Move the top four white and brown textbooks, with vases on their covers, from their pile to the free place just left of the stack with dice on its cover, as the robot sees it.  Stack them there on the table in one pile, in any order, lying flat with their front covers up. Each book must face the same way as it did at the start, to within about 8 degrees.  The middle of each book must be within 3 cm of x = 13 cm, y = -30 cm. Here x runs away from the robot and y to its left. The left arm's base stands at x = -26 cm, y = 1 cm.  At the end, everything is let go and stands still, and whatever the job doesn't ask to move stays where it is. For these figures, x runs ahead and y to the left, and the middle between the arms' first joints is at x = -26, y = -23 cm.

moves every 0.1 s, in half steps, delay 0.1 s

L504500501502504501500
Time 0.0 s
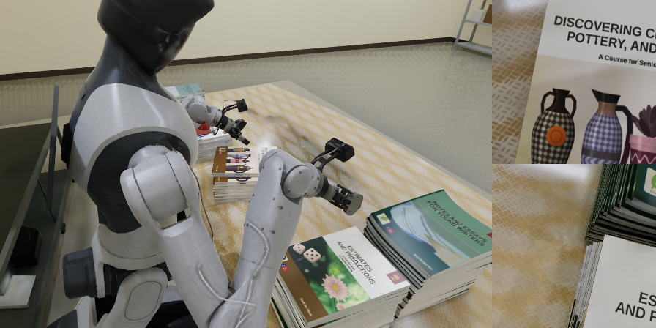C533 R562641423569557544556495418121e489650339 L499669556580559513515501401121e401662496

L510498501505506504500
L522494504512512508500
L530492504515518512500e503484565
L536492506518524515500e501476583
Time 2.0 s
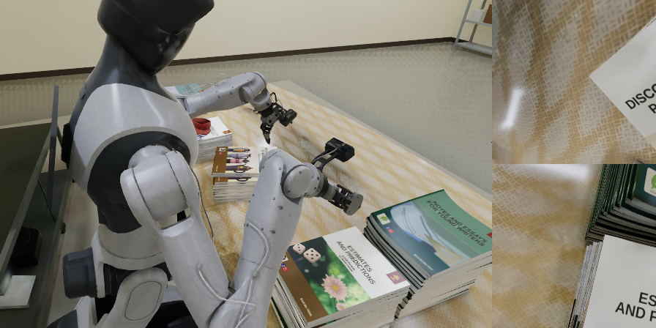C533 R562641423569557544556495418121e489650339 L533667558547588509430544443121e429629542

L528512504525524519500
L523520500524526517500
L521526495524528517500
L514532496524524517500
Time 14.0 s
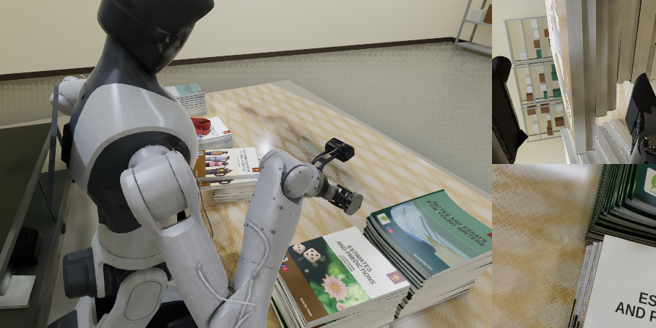C533 R562641423569557544556495418121e489650339 L439688542598518488483598502067e346608520

L500512500e491540459
L501508509501496496500
L502510507
L499512502499500497500
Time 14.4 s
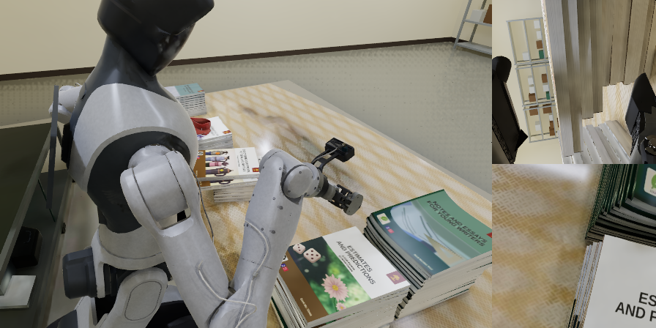C533 R562641423569557544556495418121e489650339 L439691542598516488484599503067e345614515

L500508500e499528474
Le497522473
L502496507
L502496505
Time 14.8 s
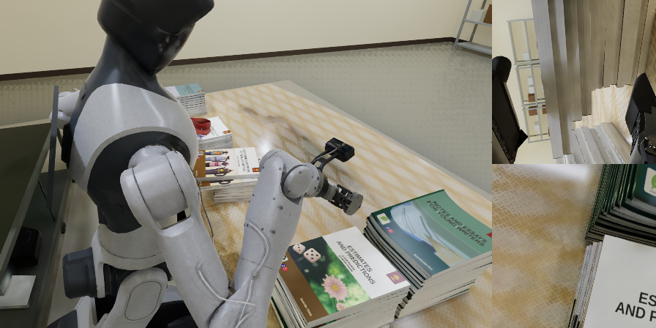C533 R562641423569557544556495418121e489650339 L439692542598516487484599502067e345618512

hold
hold
L506500500
L513500500501500498500
L529500495500500494500e507532481
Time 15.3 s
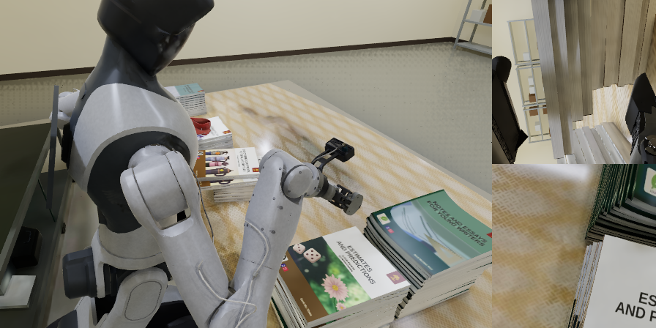C533 R562641423569557544556495418121e489650339 L439692542598516487485599502067e345619511

L541504493500502494500e512544477
L549500494500500489500
L553498495500500487500
L551500493498500489500
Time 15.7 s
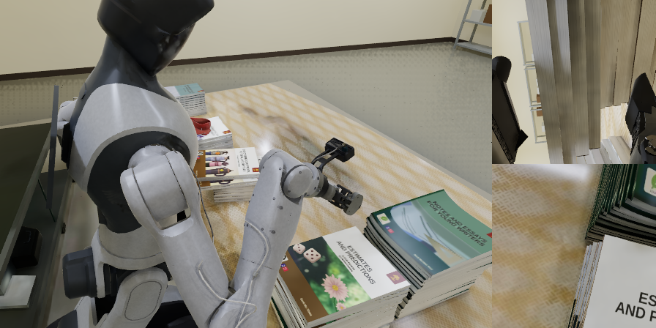C533 R562641423569557544556495418121e489650339 L447693541599510487490599502067e348626509

L548500496499500491500
L539500497500500494500e519536481
L531500496e514532477
L519498500
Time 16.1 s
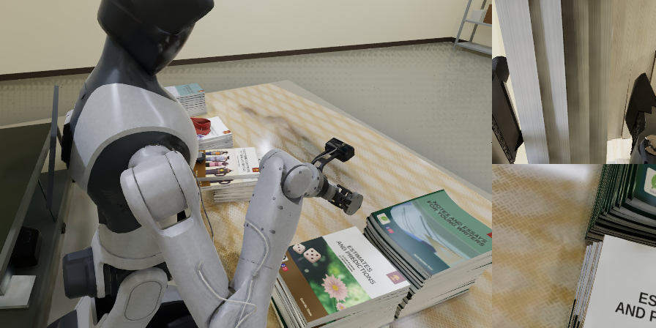C533 R562641423569557544556495418121e489650339 L456693539599505486495600501067e352632508

L512496502
L506498502499498497460
L504498501499498497460
L502500501500500500460
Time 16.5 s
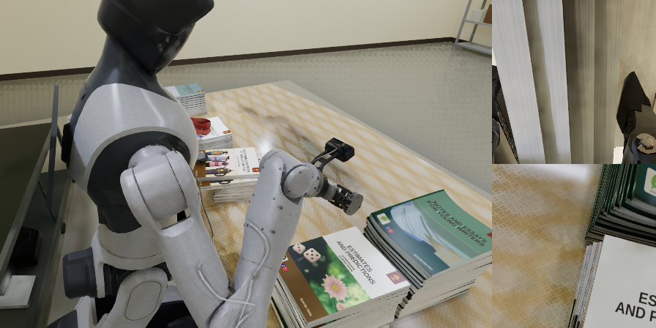C533 R562641423569557544556495418121e489650339 L458693539599504487496600501050e353635506

L500502500499500502460
L500502500499500502460
L500502500500500500460
L500496500
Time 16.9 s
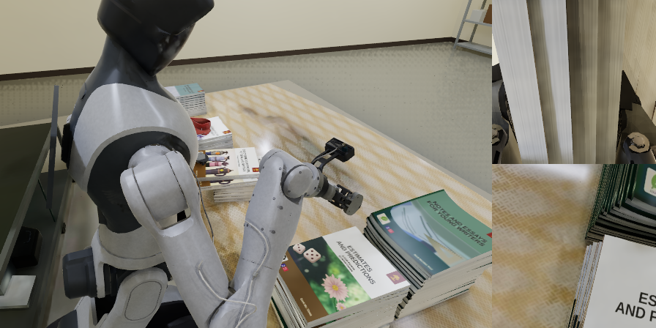C533 R562641423569557544556495418121e489650339 L458692539599504487496600501044e353635506

L500492500499500497490
L501482498498500493490
L501470498499500491490e498506482
L505456498500500487490e497506478
L508446501499498485490
L511438500500498483490
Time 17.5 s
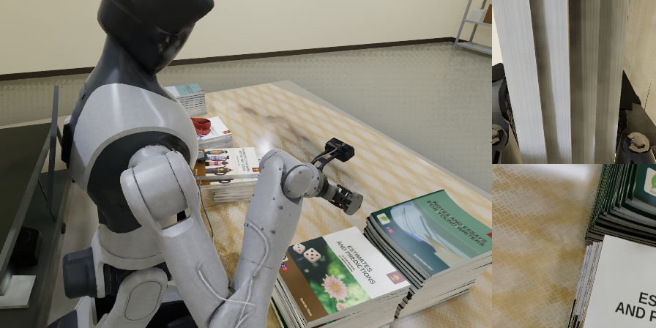C533 R562641423569557544556495418121e489650339 L458689538599500486500600499044e352635503

L514436496500500481490
L514442496502500484490
L514448503503498486460e500508481
L511460506502498488460e502510484
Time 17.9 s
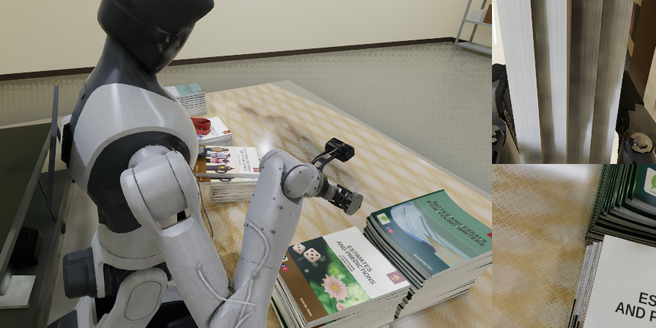C533 R562641423569557544556495418121e489650339 L458683536599494486505600497048e351635502

L510470508503498491460
L510472508503498491460
L510472508503498491490
L510472508503498491490
L510472508505498491490
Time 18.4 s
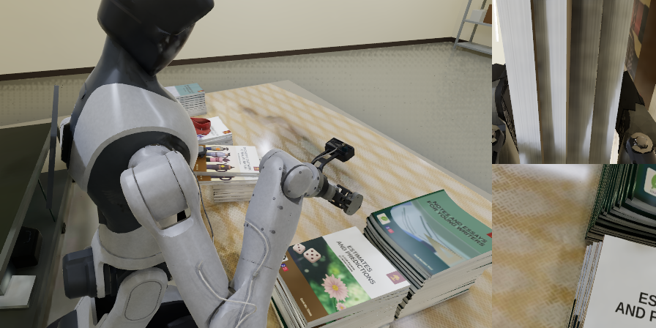C533 R562641423569557544556495418121e489650339 L458682536599493486506600497048e351635500

L510472508505498491490
L508478507502500494490
L507482505
L507482505
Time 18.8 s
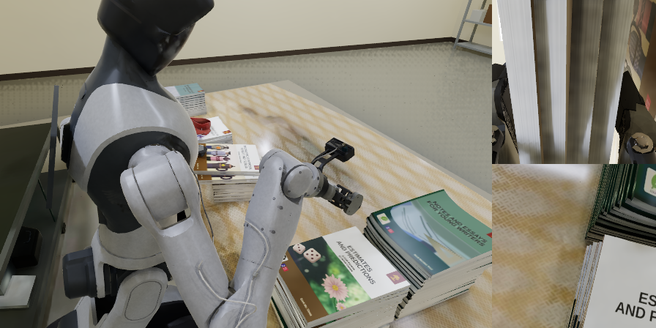C533 R562641423569557544556495418121e489650339 L459681536599492487508600498049e351635500

L507482505
L507482505
L505486504
L502492501
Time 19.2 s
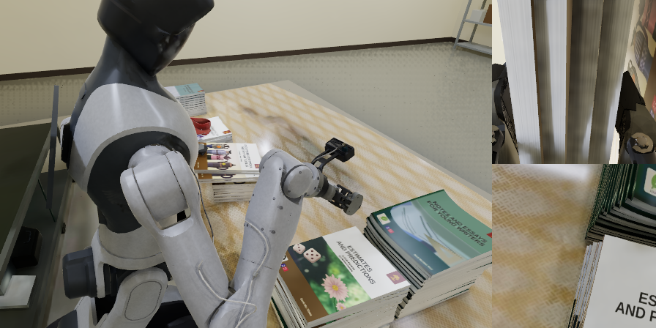C533 R562641423569557544556495418121e489650339 L460679537599491487509600498049e351635500

L500496500
L500496500
L503490497
L505484493
L512480477
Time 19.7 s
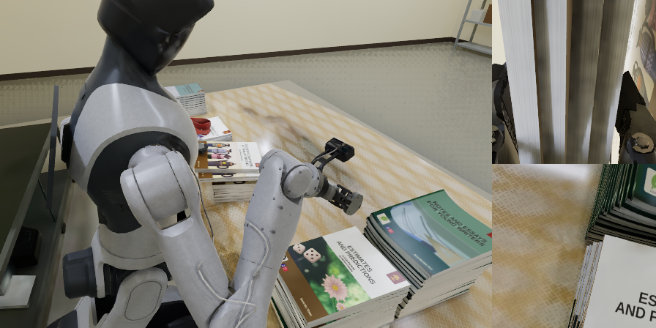C533 R562641423569557544556495418121e489650339 L460677537599490487510599499049e351635500

L520478462500502500490
L528480444500506500490
L534484434500508500490
L527492442497506501490
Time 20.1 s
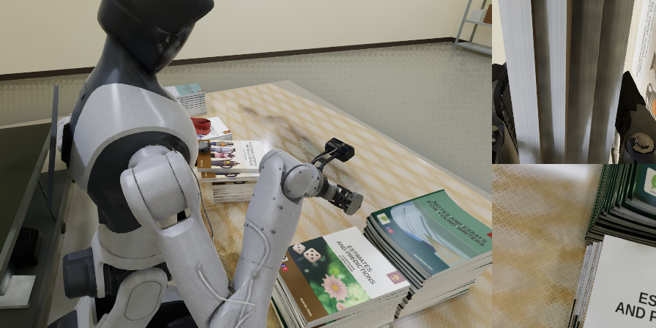C533 R562641423569557544556495418121e489650339 L465673529598490485510599499049e350635497

L527494442498506499490
L532498439500506500490
L537498432498508499490
L539496431499506497490
